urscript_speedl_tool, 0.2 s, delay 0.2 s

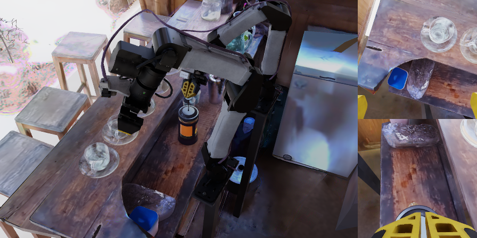R 32 828 963, -39 61 -69, -87 -1 48, 4. L -139 601 617, -47 88 4, 6 -1 100, 94. Camera 1080, 0 71 71, 100 0 0

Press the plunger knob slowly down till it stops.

speedl(in_tool([-0.016, 0.002, 0.014, 0.00, 0.00, 0.00]), a=5) # right
rq_move(248) # right
speedl(in_tool([0.000, 0.000, 0.000, 0.00, 0.00, 0.00]), a=5) # left
rq_move(0) # left
